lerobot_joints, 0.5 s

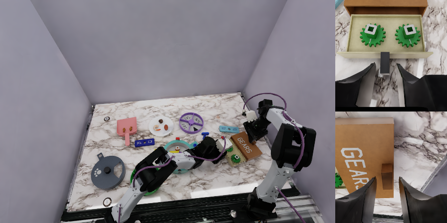R joints -22 110 83 -54 -5 -36, 339 -440 68, 18 3 -98, 26 -97 2, 36. L joints -60 134 85 26 13 5, 277 -245 42, 24 -89 -39, -96 -26 1, 33. Camera -100 73 882, 65 -4 -76, -9 -100 -2
{"right_j1.pos": -22.0, "right_j2.pos": 109.6, "right_j3.pos": 82.6, "right_j4.pos": -53.6, "right_j5.pos": -5.3, "right_j6.pos": -36.3, "right_grip.pos": 35, "left_j1.pos": -60.2, "left_j2.pos": 133.7, "left_j3.pos": 84.6, "left_j4.pos": 25.8, "left_j5.pos": 13.5, "left_j6.pos": 5.2, "left_grip.pos": 32}

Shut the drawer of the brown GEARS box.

{"right_j1.pos": -22.0, "right_j2.pos": 109.7, "right_j3.pos": 81.2, "right_j4.pos": -52.8, "right_j5.pos": -5.8, "right_j6.pos": -36.9, "right_grip.pos": 36, "left_j1.pos": -60.1, "left_j2.pos": 134.1, "left_j3.pos": 83.7, "left_j4.pos": 27.5, "left_j5.pos": 13.7, "left_j6.pos": 5.2, "left_grip.pos": 33}
